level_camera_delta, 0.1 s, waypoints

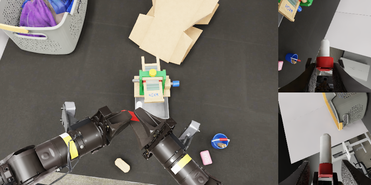R -3 565 155, -65 5 76, -28 91 -30, 39. L -35 553 149, 76 41 51, 28 -91 31, 19. Camera 854, 0 93 36, 100 0 0

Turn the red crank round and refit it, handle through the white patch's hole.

R535505484503504491490 L492499500503501502488
